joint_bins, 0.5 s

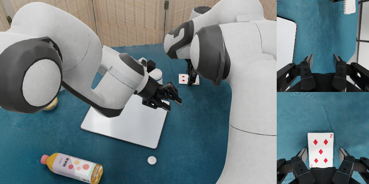R joints -4 42 -1 -99 1 141 48, 661 -306 20, -1 0 -100, -99 15 1, 68. L joints -15 30 -21 -117 -71 145 -7, 469 -195 99, -11 -74 -67, -10 -66 75, 45. Camera -102 -31 875, 63 -5 -77, -8 -100 0

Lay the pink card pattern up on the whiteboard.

128 128 128 127 128 128 128 203 128 128 128 128 128 128 128 136
